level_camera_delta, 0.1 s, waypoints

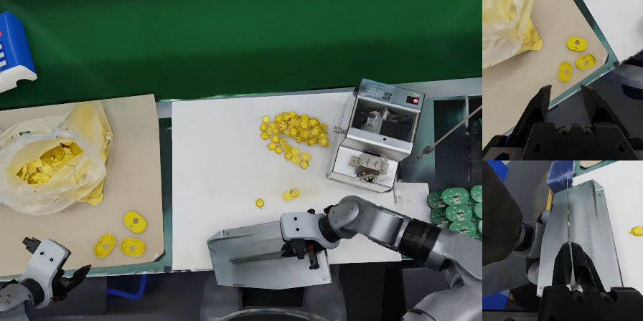R 37 782 -25, -68 64 -37, -13 39 91, 3. L -366 758 -40, 24 89 40, 87 -1 -49, 45. Camera 851, -6 98 20, 100 6 0

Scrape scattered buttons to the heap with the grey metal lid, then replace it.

R502511503499498499497 L500500500500500500501
